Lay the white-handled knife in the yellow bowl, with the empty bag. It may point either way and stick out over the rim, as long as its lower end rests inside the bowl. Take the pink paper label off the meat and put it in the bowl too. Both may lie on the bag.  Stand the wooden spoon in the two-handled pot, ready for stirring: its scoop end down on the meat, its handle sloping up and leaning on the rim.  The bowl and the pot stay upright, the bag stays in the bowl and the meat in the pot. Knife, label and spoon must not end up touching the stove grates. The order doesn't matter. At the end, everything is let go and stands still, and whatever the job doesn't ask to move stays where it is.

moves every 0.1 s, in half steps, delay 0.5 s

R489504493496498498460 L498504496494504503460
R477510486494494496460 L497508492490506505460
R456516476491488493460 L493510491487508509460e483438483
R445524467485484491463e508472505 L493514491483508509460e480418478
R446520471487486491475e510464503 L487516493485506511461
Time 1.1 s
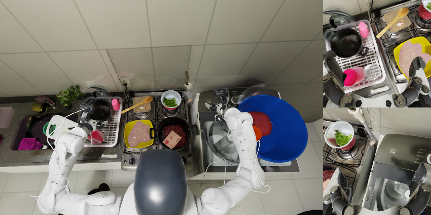C563 R581722374479558579596499526121e617733267 L411718345522557579596500473121e368727239

R456518472487488489488 L489512491487506509476
R447520467485484489500 L493510489485508509491e495438492
R437522465485482489500 L491510491483508511500e499470512
R435522464485482489500e494472520 L485508491485506511500
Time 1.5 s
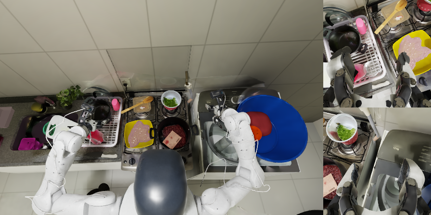C563 R575725370477563574595497532070e617732268 L411719343524564573595501468070e367721238

R437522465483482491500e498460518 L497506494487510507500
R447520467485484489500 L497508494485510507500
R445522467485486489500 L497510494485510507500
R439524463483484489500e492448521 L497508494485510507500e499466510
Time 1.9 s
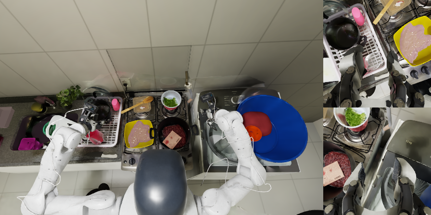C563 R564730364475572564591494542052e617728270 L410722341523573564592504462040e365710237

R443522463483482487500e488444523 L493508489485508509500
R445520467485484487500 L487506491485506511500
R443520467485484489500 L491506489485508511500
R443522467485484489500 L489506489485508511500
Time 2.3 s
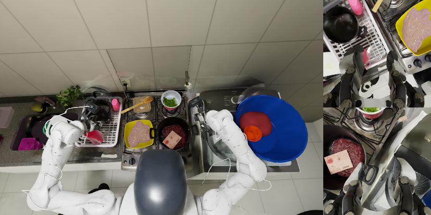C563 R550736356473582550584494554052e615721275 L408725339522582552589505454040e366711244

R447526467485486489500 L487506491485508509500
R447532467485486489500 L489506491485508509500
R447534467485484489500 L491506491485508511500
R468520479491490491500e477466516 L492500495491504507500
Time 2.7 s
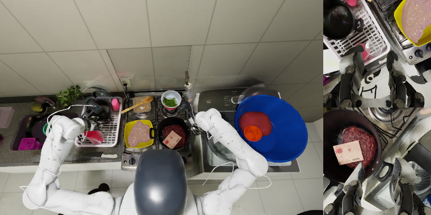C563 R539740349474589538577495564052e612713280 L408727337521588542586505448040e367704245

R479534486493494493500e485476509 L492500495491504507500
R481552488495494494500 L493508491487508507500
R478566480491492493500 L491510491485508509500
R485544487494494498500 L492506495492504505500
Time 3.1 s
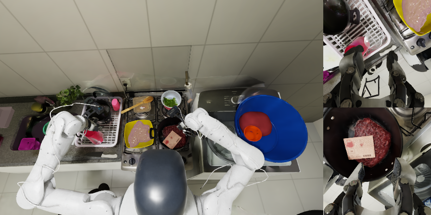C563 R528746342478594525569497572052e606707285 L406730335517594530582504442040e368694246

R494540496e498484498 L494504496494504505500
R502542500e502478494 L497506494492506505500
R510540499 L495506494492504505500
R506532499 L494504496492502505500
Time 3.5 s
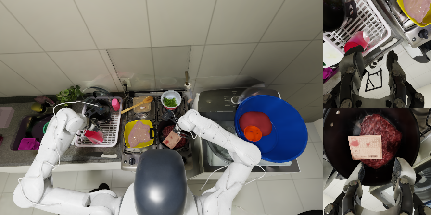C563 R523754338481596518565498576052e602703288 L405731333514597522578503438040e370687248

R504526498 L496504496494502503500e514470503
R504524496e498486498 L496502498496502504500
R502516498e498478498 L494500498
R504510500 L498502498496502502500
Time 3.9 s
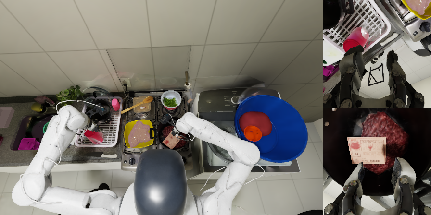C563 R521763337481597517563499577052e602703289 L404732332511598516576502435040e372682249

R500510500 L498504496496504502500e516468501
R500512500 L496506496494504503500e520462502
R500514498 L490502495494502505500
R502516498e496490502 L494502498496502504500
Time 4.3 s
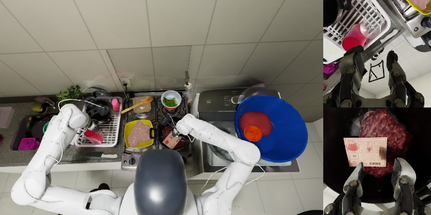C563 R522768337481597516564500577052e602702289 L404733331509599512575501434040e374677250

R502512498e496484500 L498502498
R502504500 Le516474499
Le514476499
L494500498
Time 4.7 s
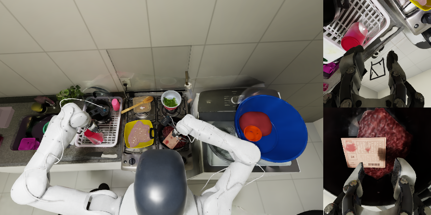C563 R522770337481597517564499577052e602701288 L403734331508599508573500432040e377672250

hold
hold
hold
hold
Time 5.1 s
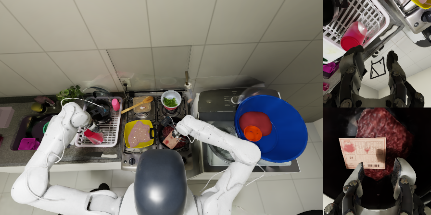C563 R522772337481597516564499577052e602700288 L403734330507600507572500431040e378670251

hold
hold
hold
hold
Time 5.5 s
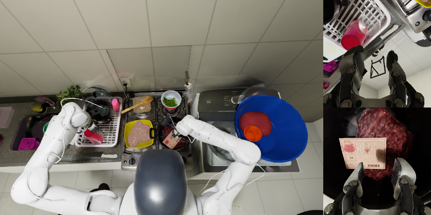C563 R522772337481597516563499577052e602700288 L403734330506600507573500431040e379670251

R502510500 L501508494500502502500
R502520498 L499516488500506502500
R506542497 L496532478502512504500
R510560497 L495546467504516504500e487504467
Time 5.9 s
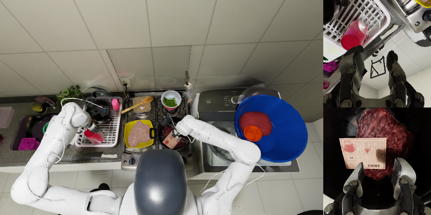C563 R522772337481597516563499577052e602700288 L403734330506600507573500431040e379669250

R510556495 L498556458504520504500e483508460
R506544495 L492558455505520506500
R502526498 L499540468504514502500
R504518498 L503540468502514502500e484520473
R502516500 L499550464505520506500e481530466
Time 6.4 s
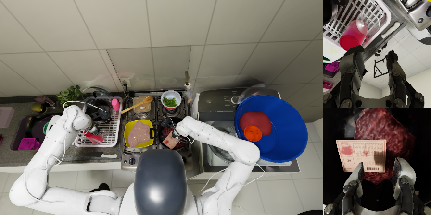C563 R522777338481597517563499578052e602701289 L403739327505600508568503427040e377671248

R502514500 L499548464504516504500
R502510498498502498460 L503546464504516502500
R500504500498502498460 L497552462504520504500
R500504498500500500460 L505548464502518502500e491524469
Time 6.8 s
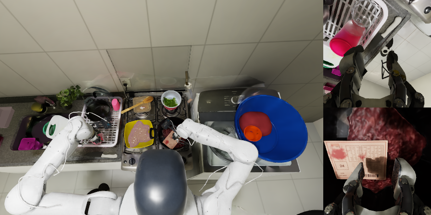C563 R523784337481597517563499577052e602704289 L402749320502599510558507419040e373676241

R500504496500500500479 L507546468506516502500e504484470
R502502498500500500492 L491550461505518508500
R502502500500500500492 L497546462502516504500
R502502500500500500492 L495548467501518506500
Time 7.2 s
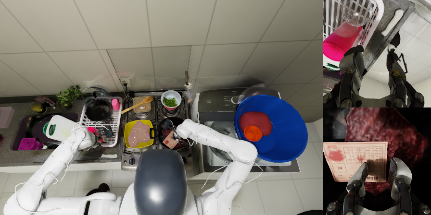C563 R523785337481597517564499577030e602705289 L400758313498599513546513412040e369683234

L495558469505522506500
L499550470502516502500
R500486500 L496552476502516502500
R498474500 L495564486506522504500
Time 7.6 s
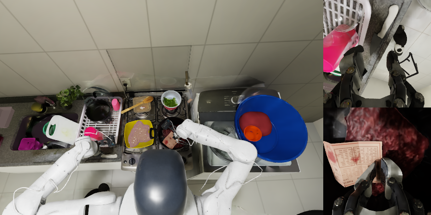C563 R523786337481597517564499577008e601705289 L401769306498599517534517408040e368685228

R496476502 L499550484502514502500e501498512
R496458502 L503542488500510498500e499500516
R496434500 L496542500502514502500
R494430505 L496542498502512500500
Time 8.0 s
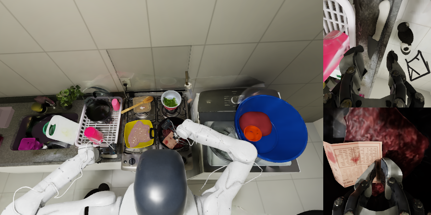C563 R524786337482597516564499577008e602705289 L400779301497598521520521404040e369682226

R494432505 L500530498502508498500
R496428502 L496522500
R494420503 L498518502500504500500
R496444504 L500512500
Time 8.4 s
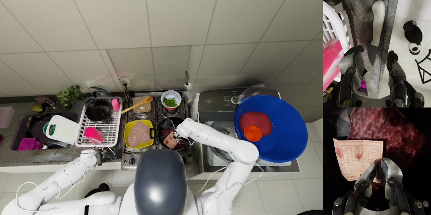C563 R524780336482597515564500577008e602703289 L400788300498597524508524403040e369683227

R496454504 L500506498
R496456502e490464495 L498504500
R494454503e491458493
R498464506
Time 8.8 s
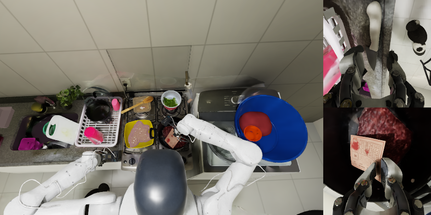C563 R523766337482597516564500577008e602698288 L399794300500597525503525403040e368686228

R498472504
R498476500
R496482500e493474493
R496486502e491470493
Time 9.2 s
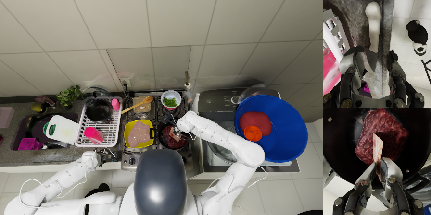C563 R523757337481597516564500577008e602693287 L399795299500597525502525403040e368686229

R502486504
R500484502
R498484500
R496484500e491476493
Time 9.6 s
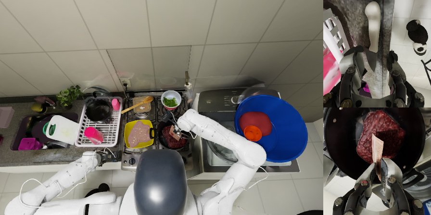C563 R522753337481597516564500577008e601689286 L399795299500597525502525403040e368687229

R496486502e491472493
R502492504
R500496502
hold
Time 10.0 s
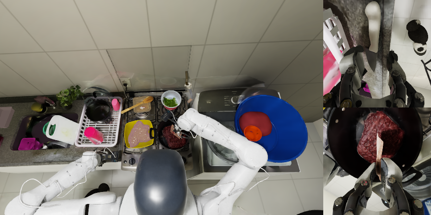C563 R523750337481597516564499577008e600685285 L399795299500597525502525403040e368687229

hold
hold
hold
hold
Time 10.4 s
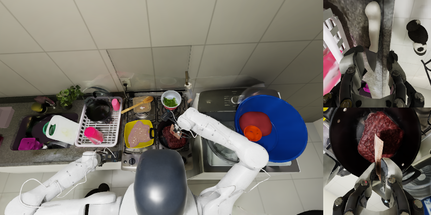C563 R522749337481597516564499577008e599682284 L399795299500597525502525403039e368687229

hold
hold
hold
hold
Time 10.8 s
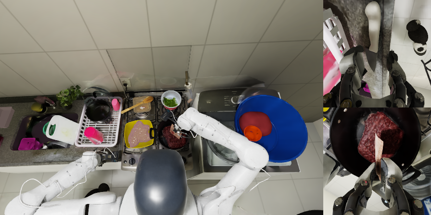C563 R522748337481597516564499577008e599682284 L399795299500597525502525403039e367687229

R494490499 L499510506498500500500
R488478499 L499520512496500502500
R476456498 L496532520492500501500
R466440497 L498538524490500499500
R470446499e468458495 L498532522492500497500
R458458498e464460497 L499526516
R448466500504500502492 L497524512498500500500
R438468497 L499524508496500502500
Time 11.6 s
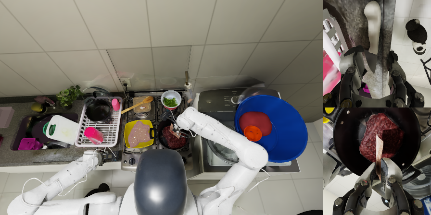C563 R520746337481597516564500577008e597680284 L399798301499597523502523403039e366692230

R432478496506500504492 L499516510
R426492494507500507492e457482508 L501508514
R424498492505498506492e457486510 L499506514
R460500497 L499502510
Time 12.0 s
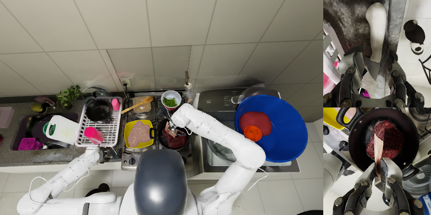C563 R513736336481597516564500577008e591674284 L398805304500598518502518402039e365705232

R456500496504500504492 L499500510
R438502497503502506492 L499502510
R423502490503498506492 L499504512
R454502494 L497500508
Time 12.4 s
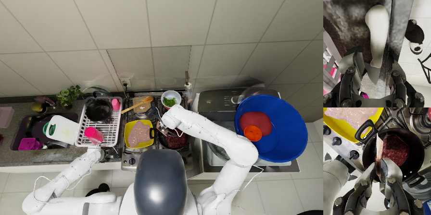C563 R498733335477595520564499577008e583671286 L398808305500599516502516401039e365711233

R454500494502498504492 L500502504
R438500495503500506492 L500504502
R423502490505498506492 L500506500
R454502492 L498506500
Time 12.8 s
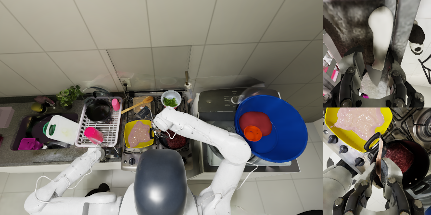C563 R487733335474594523564499577008e576670288 L398810307500599516502516401039e365714233

R454502494502500504492 L498506498500498500461
R438500497503502506492 L498506498500498500461
R425502490503498506492 L498502496498500500474
R431520490503498506492e456526518 L499500494498500500474
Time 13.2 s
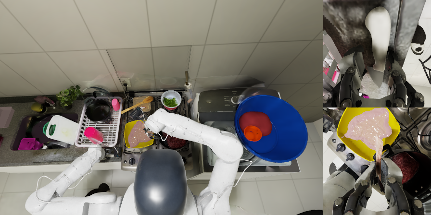C563 R476732334470592526564499577008e568670290 L398810307499599517501517401039e365715234

R436538493503500506492e460536521 L501500494498500500474
R453540492 L500500496
R472548494
R484562499
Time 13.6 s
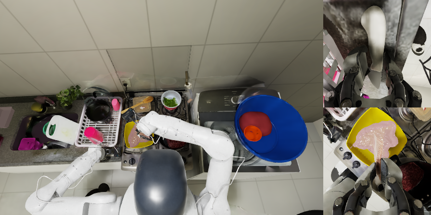C563 R465733334467590529564499577008e560671292 L398810308500599517502517402027e365715234

R494554496
R502552502 L501492494
R507558513 L501482492
R518562520 L499458490
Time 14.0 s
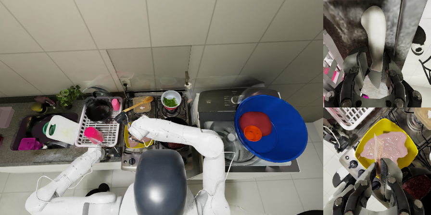C563 R454739333464588531564499577008e553676295 L398810307500599517502517401027e365715234

R526550524 L499440488
R528540530e525532514 L497426494504498502490
R528538528e523530514 L496422498504494502490
R519526516 L496442504
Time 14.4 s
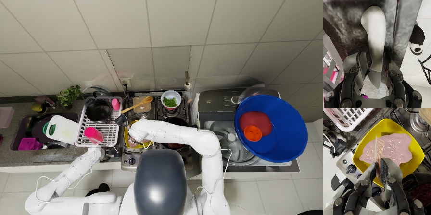C563 R452749333464588531564499577008e551681297 L398810306500599516502516401027e365713233

R517522517 L497442508504494502490
R518526522 L499430510502488500490
R520528522 L497428516504488502490
R524532526 L497428516504488502490e518432500
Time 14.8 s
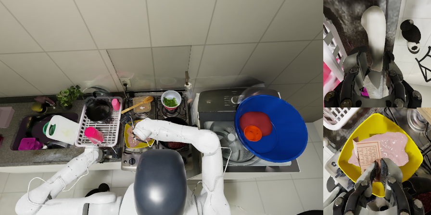C563 R457758339464588531564499577008e554686299 L398798303500599515504515401027e365701231

R526536530 L499424512504488500490e524418500
R520526522 L493452509502494504490
R515518513 L497474508502496502490
R513518513 L500478504
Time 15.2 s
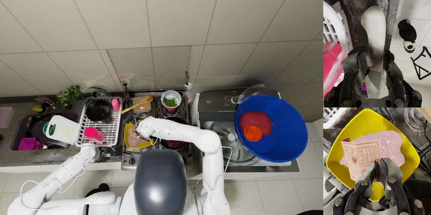C563 R461763343464588530564499577008e556689301 L398785303498599515512515402027e367690230

R511516511500500500524 L498480506
R506508504500500500524 L499490506e506484501
R502502500500500500518 L500494504e504488502
L498496504
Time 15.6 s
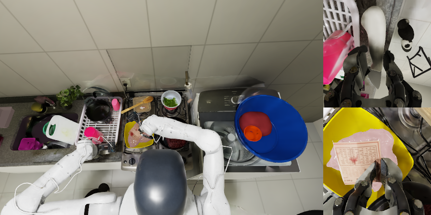C563 R464768347464588530564499577008e558692302 L398775304498599515518515403027e370681229

L500496504
L500496504
L500498504
hold
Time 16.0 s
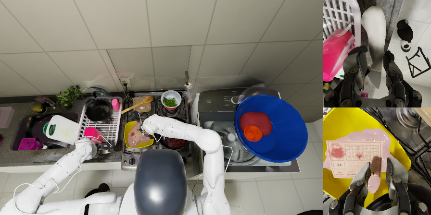C563 R465769349464588531564499577029e559693302 L398773304498599515519515403027e370678229

hold
R504488500
R510476501
R514460501
R514456499
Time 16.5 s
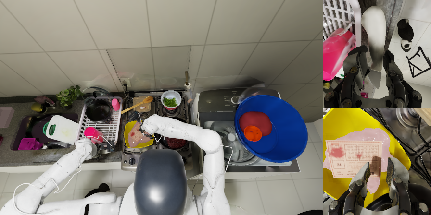C563 R465770349464588530564499577030e559693302 L398773304497599516518516403027e371678229

R512460501
R510468501e518494498 Le506486504
R508474499e516498497 Le508484505
R504482498 L496500498
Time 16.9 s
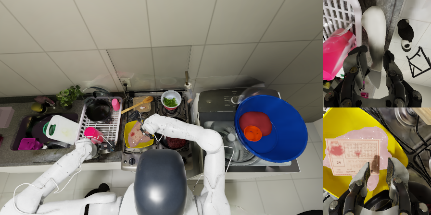C563 R467767349465589530564499577030e560692301 L398773304497599516518516403027e371678229

R504486498
R504484500
R504484500
R504484498
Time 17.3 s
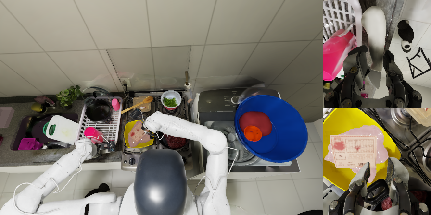C563 R470761349465588531564499577030e563689300 L398773304498599516518516403027e371677229

R504482498
R502486498 Le507486507
R498492500 Le506486504
R498496498
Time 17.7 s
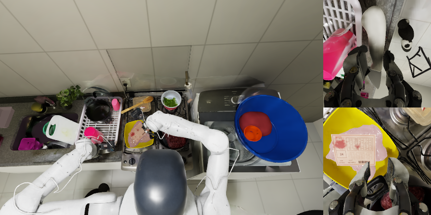C563 R471759349465588531564499577030e565688300 L398773304497599516518516403027e371676229

R498496498
R498496498
R498496498
R498496500
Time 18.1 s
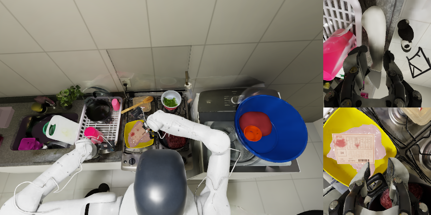C563 R472757349465588531564499577030e566687300 L398773304497599516518516403027e372675230

hold
hold
hold
hold
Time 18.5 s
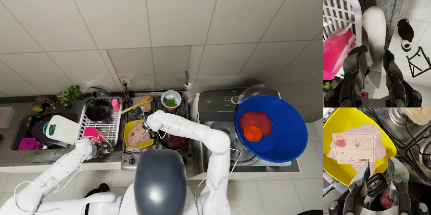C563 R472756349465588531564499577030e566687300 L398773304497599516518516403027e372674230

R510494499 L507492507500494500490
R520488500 L515486513500490500490
R544478502 L530474529500484500490
R560472501502502502500 L541466538500478498490
R552476502 L535470533500482498490
R554480499502504502500 L534472531500482500490
R565482495504506502500 L539468535500478500490
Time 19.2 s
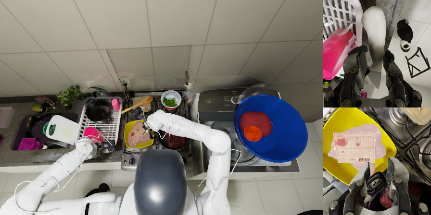C563 R473755349464588530564499577030e567687299 L399772305497599516521516404027e373674231

R572480498504510502500 L543464540500478500490
R573482496506510502540 L543470542500478500490
R575484494506510504540e573516468 L543476542500476498490
R575486494506510504540e571520466 L543478542500476498490
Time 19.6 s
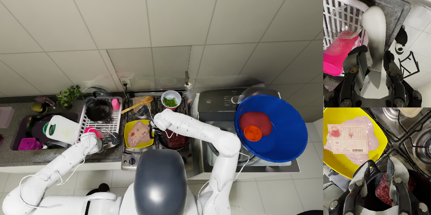C563 R482751349464588531564500576030e577685296 L407766311496599515535516408027e375671239

R571486492504510504540 L545482542500478500490
R571486492506510504540 L546488544500478500490
R573484494506512504531 L547492542498476498490e536498553
R573486494506512504515 L547494542498476498490e534504553
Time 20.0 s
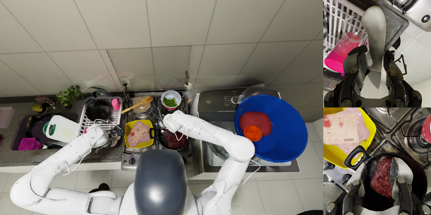C563 R496746348464586536569498573052e589684291 L416759319495599514551515415027e383663249

R573486494506510504505 L550498544500476498490
R575486492504510502500 L548500544500478498490
R573486492504510502500 L549502542500478498490
R573484492506510504500e549536448 L549502542500476498490
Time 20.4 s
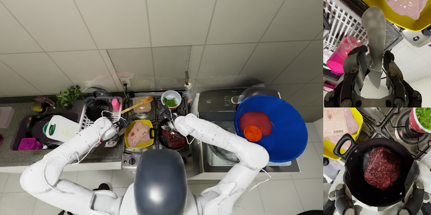C563 R512743346464583542574499567114e604687281 L427756328493599513567514427027e393659261

R573486492506512504500e545542446 L549502542498476498490
R571486492505512506500 L547502542498476498490
R571488492504510504500 L548502544500476498490e536524545
R571484492506510504500 L549500542500476498490e537528543
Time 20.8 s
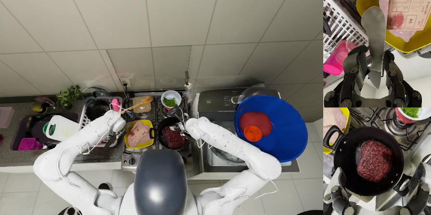C563 R527739345465580548579498562118e615691271 L437756337493599512578513439027e402659271

R567484494506510504500 L555502543498474496490
R565486493504510504500 L556502547500474498490
R557488495504508504500 L549502542500478498490
R538490497504506502500 L549500542500476496490
